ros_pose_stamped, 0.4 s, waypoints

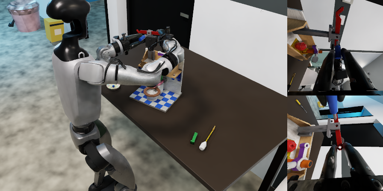R 390 -15 325, 42 90 -10, -6 13 99, 14. L 302 26 311, 98 -12 14, -12 21 97, 14. Camera -293 -829 783, 47 65 -60, 81 -58 0
right_pose: {position: {x: 0.3905, y: -0.0153, z: 0.3254}, orientation: {x: 0.121, y: 0.730, z: 0.647, w: 0.182}}
right_gripper: {position: 0.0140}
left_pose: {position: {x: 0.3021, y: 0.0263, z: 0.3111}, orientation: {x: 0.446, y: 0.479, z: 0.444, w: 0.612}}
left_gripper: {position: 0.0143}

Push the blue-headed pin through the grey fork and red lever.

right_pose: {position: {x: 0.3906, y: -0.0156, z: 0.3239}, orientation: {x: 0.120, y: 0.733, z: 0.644, w: 0.183}}
right_gripper: {position: 0.0000}
left_pose: {position: {x: 0.3020, y: 0.0263, z: 0.3111}, orientation: {x: 0.445, y: 0.479, z: 0.444, w: 0.612}}
left_gripper: {position: 0.0000}
